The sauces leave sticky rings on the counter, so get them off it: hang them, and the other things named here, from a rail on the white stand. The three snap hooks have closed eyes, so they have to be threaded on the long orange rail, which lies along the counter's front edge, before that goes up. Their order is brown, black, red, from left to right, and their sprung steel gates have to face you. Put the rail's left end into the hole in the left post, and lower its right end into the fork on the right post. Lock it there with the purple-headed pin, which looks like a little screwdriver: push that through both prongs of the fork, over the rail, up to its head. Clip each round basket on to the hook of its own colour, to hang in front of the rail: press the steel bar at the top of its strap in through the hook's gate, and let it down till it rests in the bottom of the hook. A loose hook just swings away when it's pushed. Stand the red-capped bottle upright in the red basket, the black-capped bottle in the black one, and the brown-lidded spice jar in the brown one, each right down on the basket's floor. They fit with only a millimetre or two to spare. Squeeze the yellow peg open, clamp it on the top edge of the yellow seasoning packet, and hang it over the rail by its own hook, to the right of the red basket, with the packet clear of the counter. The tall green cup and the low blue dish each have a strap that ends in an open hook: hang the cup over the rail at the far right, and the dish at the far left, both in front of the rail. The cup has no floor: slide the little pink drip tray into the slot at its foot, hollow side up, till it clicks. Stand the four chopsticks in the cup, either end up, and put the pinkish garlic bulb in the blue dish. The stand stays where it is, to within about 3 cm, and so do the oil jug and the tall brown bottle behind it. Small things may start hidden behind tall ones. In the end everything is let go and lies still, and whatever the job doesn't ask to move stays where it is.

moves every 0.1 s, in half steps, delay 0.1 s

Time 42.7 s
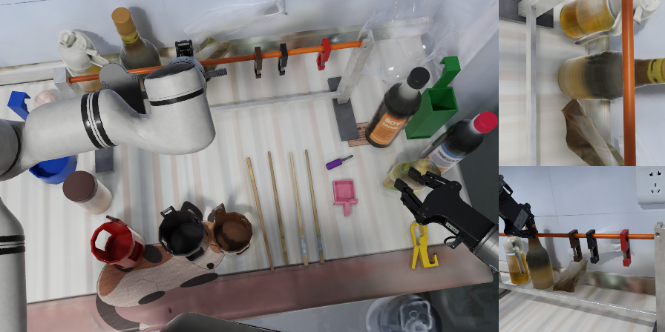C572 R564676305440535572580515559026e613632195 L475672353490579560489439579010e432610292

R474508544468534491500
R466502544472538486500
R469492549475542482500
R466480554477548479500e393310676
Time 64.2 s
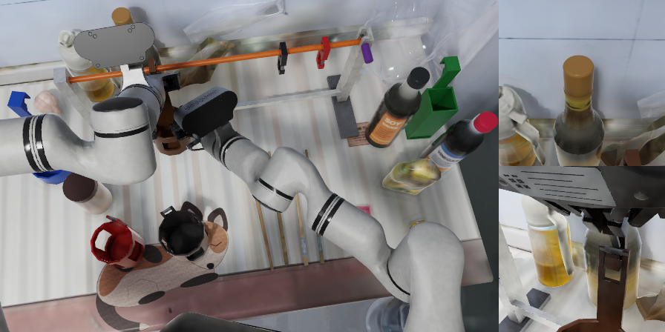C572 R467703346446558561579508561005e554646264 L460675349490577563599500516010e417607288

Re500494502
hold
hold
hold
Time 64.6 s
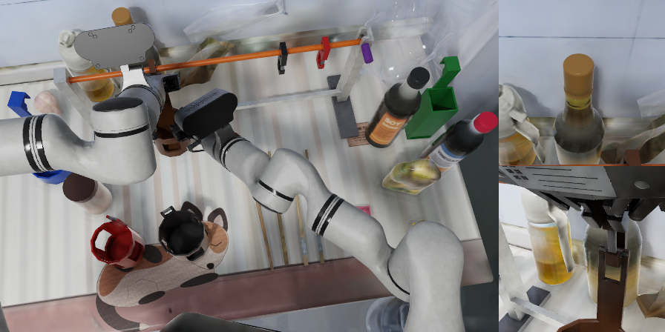C572 R467704346446558561579508561005e554646264 L460676349490577563599500516010e417607288

hold
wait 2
R500500500500500500528 L500500500500500500516
R500500500500500500528 L500500500500500500516
R500500500500500500522 L500500500500500500513
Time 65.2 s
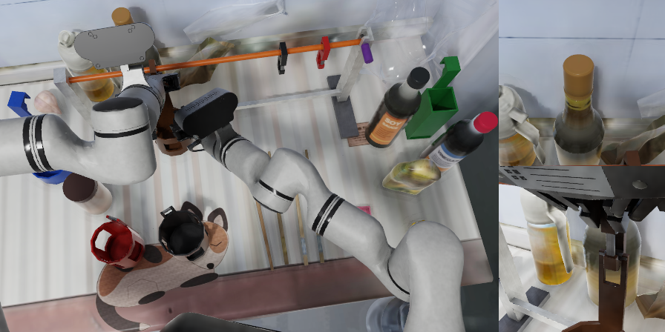C572 R467704346446558561579508561027e554646264 L460675349490577563599500516021e417607288

R500502500500500500505
hold
hold
hold
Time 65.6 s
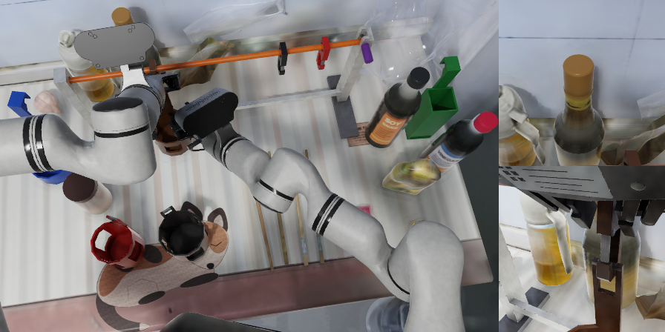C572 R467704346446558562579508561032e555646264 L460675349490577563599500516024e417607288

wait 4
R503476495
R507454491
R517420481502498500500
R524404470500494498500
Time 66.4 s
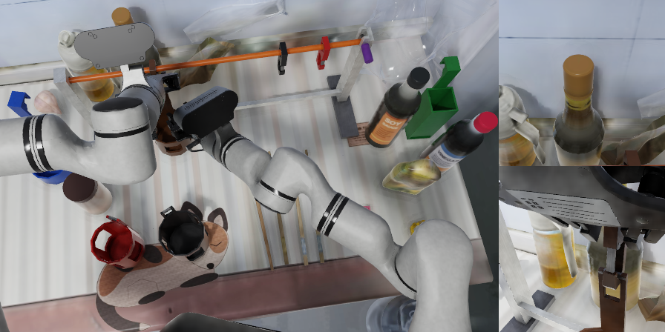C572 R468693342445558560577508563032e562642265 L460675349490577563599500516024e417607288

R531436435500478502500
R534480402500464502500
R539506385503462506500 L503478481
R536494387512466510500 L505458465
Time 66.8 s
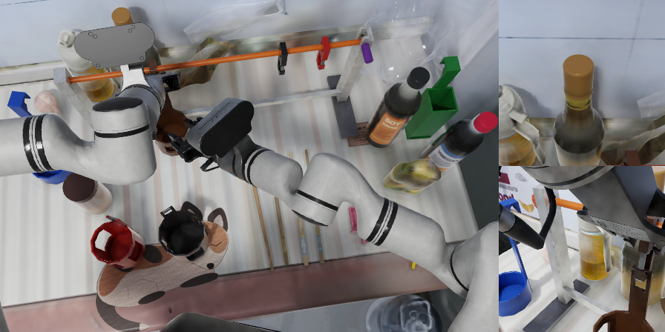C572 R472688324432556547561508579032e576639261 L461675347490577563599501515024e418606288

R536488387514474510500 L544446469505482479500
R536486389513482508500 L579448476510464460500
R529492397515488506500 L613474497516456447500
R524504401513490506500 L624496520519448440500
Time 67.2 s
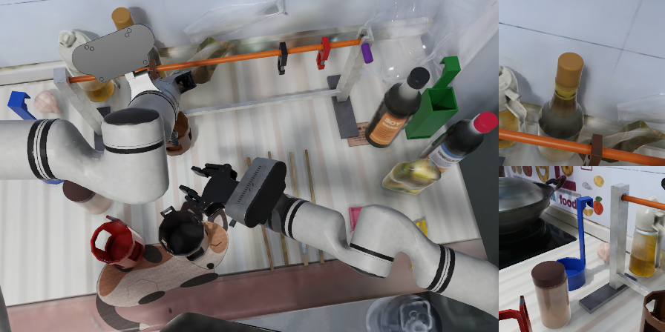C572 R477685297421546540546501589032e592646249 L478665344496573568585467541024e430606290

R510524444507496503500 L629504521519446438500
R495540483502500502500 L630498515519446438500
R492526499 L628492505519446440500e633548494
R495508497 L629488499519444440500e642544475
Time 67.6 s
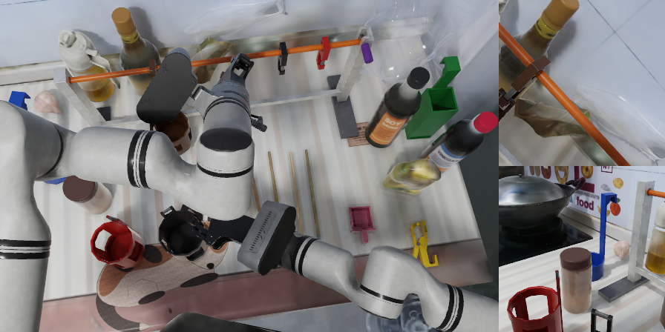C572 R477691293420544540545500589032e595652242 L500665348498566575545433559024e451612290

L625492499520448442500
Re503492504 L622494502520450444500
Re501492504 L576510519511470466500
L535524531504490487500
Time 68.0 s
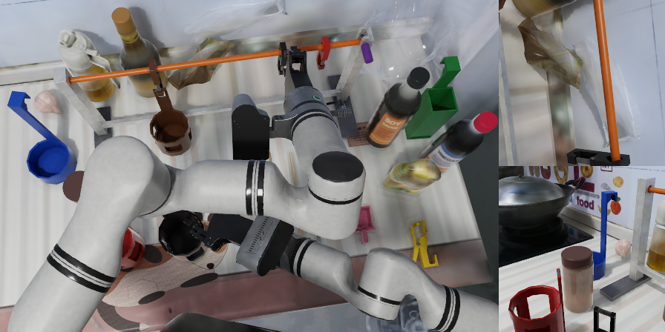C572 R477691293420544540545500589032e595653242 L523664350494558581498419558024e473619283

L500516528501494496500
L503506508
hold
hold
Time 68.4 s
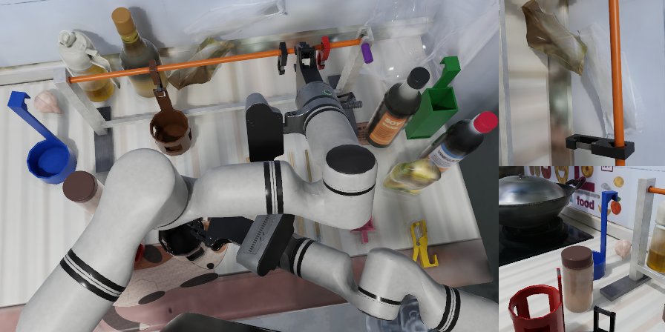C572 R477691293420544540545500589032e594653242 L522666353493557582495418557024e477621281

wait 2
R494514503 L497516519500496500500
R489530506 L494528537500492500500
R485544506 L492534544500492500500
R483544507498502500500 L496530541500492500500
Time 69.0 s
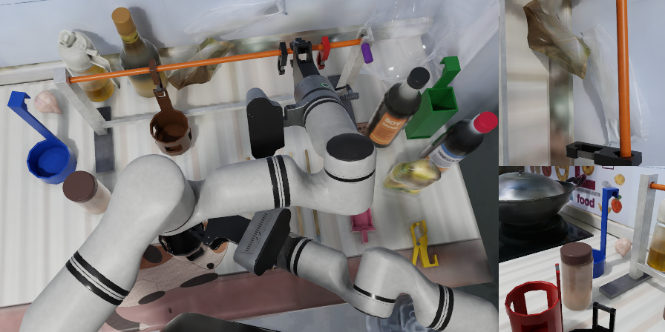C572 R475695294420544540545499589032e592655242 L521671360490558581492418557024e477622280

R484540504 L479518519
R484536502 L465504495
R490522501498500500468 L424500493
R496508499498500500468 L402500495
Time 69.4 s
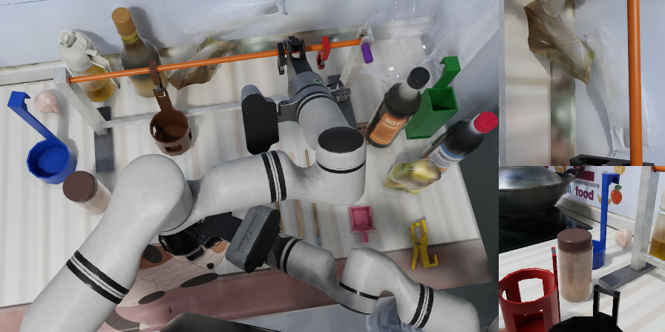C572 R473702295420544541545499589020e589659242 L515673360490558581492418557024e472624283

R500502498500500500481 L396502493
L396502493
L400500493
L401500491
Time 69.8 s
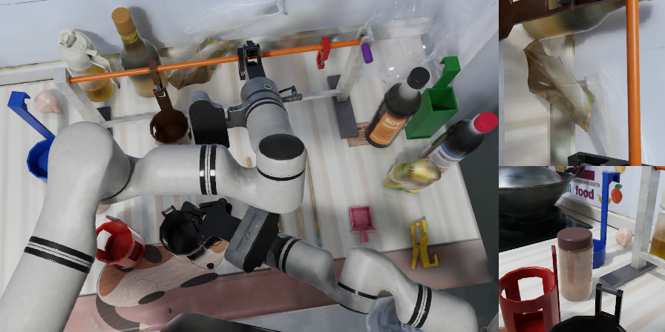C572 R473702295420544541545499589005e589659242 L497673358489558581492418557024e455625291

R500478498 L420502492
R500452500 L437502495
R514442540498506500496 L470486476
R532454576493512497496 L491470457
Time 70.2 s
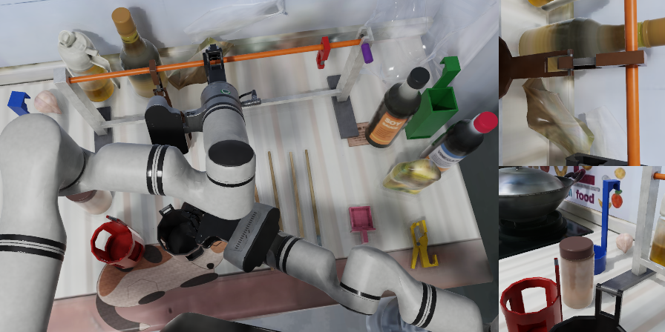C572 R473695297420544541546501589005e589655245 L485672355488558581492418557024e441625293

R547480608491522493496 L457482468490518516500
R548496616489526494496 L407500490479534534500
R550502618485530492496e479428550 L409502498475538550500
R550490620483532493496e472418553 L462492490478546558500
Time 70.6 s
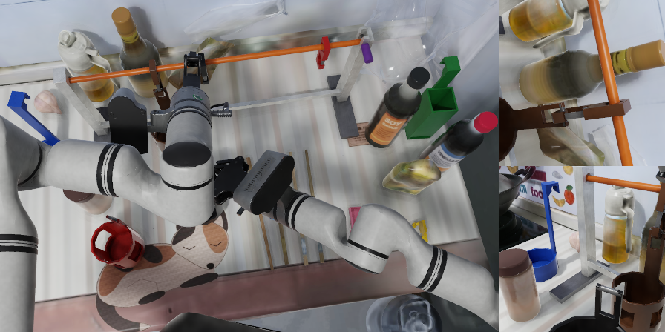C572 R484694319431553550562508578005e588643253 L473671351490565575523428566024e433619293

R540482617491520493496 L510482484483554559500
R533488610493514497496 L526478484487554561500
R513488587496510501496 L536484486493554562500
R493488562 L534494487497554563500
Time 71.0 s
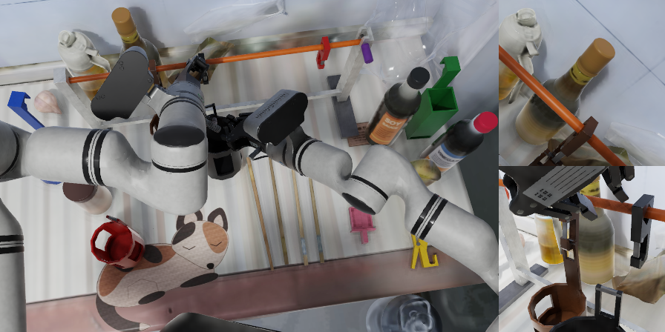C572 R492693342440558555571507570005e581632261 L476667348489568573575458551024e434610292

R485496524 L532508487504552564500
R491496505 L529514490509550561500
R496498499 L519524503507536547500
R496496503 L507526519506522529500
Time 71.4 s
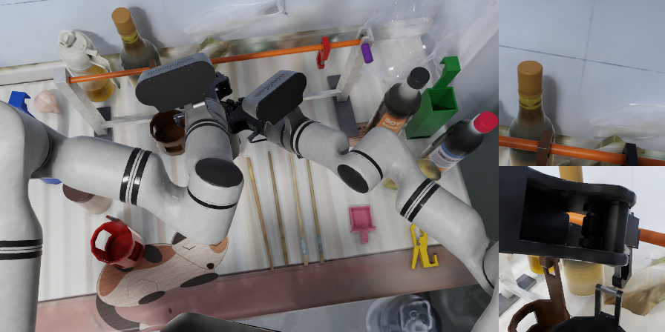C572 R490693345440558555571509570005e578632263 L482671346487560579598495520024e442609292

R498496502 L499528531504510514500
R498496500 L493528533
R498496500 L493518521500500500476
R498496502 L497508507500500500476
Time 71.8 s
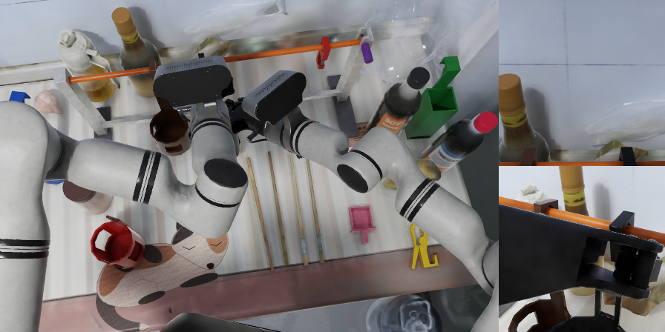C572 R490693344440558554571509570005e578632263 L482675352487558581599500516015e443611292

R498496502 L498502500500500500486
R498496502 L498502500500500500491
R498496502 L498502500500500500491
R498496502 L498502500500500500491
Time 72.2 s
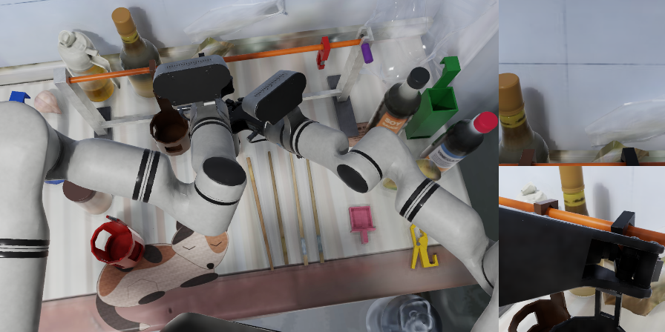C572 R490693345440558554571509570005e578632263 L482675352487558581599500515010e442612292

R498496502
R498496502
R498496500
R498496500
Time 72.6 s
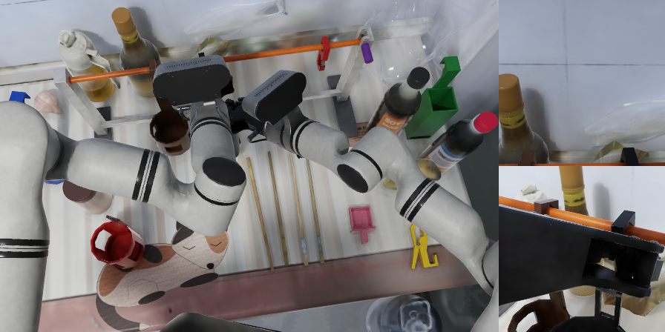C572 R490693345440558555571509570005e578632263 L482675352488557581599500515010e442612292

R498496500 L498500498
R498496502 L498498498
R498496502
R498496502
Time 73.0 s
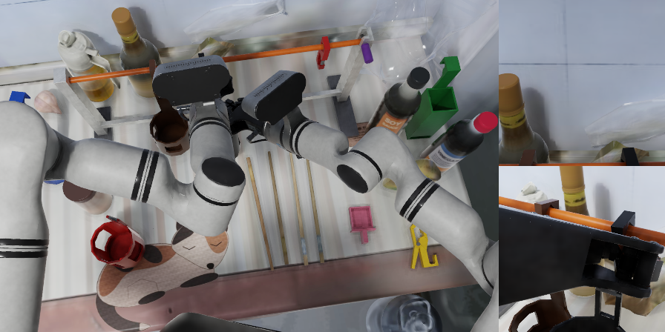C572 R490693345440558554571509570005e578632263 L482675352488558581599500515010e442612292

R498496502
R498496502
R498496502
R498496500
hold
